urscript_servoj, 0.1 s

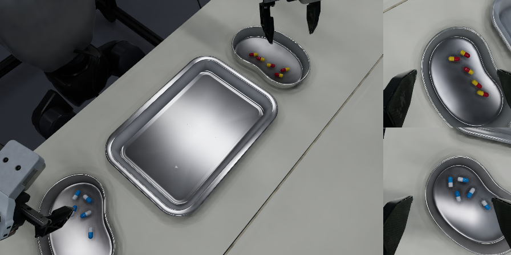R joints -57 -85 55 14 31 -10 84, 242 -224 89, -10 50 -86, 99 17 -1, 81. L joints -55 74 -35 24 -40 48 -52, 351 278 86, 49 -32 -81, -53 -85 1, 81. Camera 483 -172 549, -29 33 -90, 77 64 -1
servoj([-0.9900, -1.4819, 0.9656, 0.2412, 0.5377, -0.1798, 1.4644]) # right
rq_move(3) # right
servoj([-0.9595, 1.2936, -0.6120, 0.4238, -0.6944, 0.8413, -0.8997]) # left
rq_move(2) # left

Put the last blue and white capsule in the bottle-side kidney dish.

halt
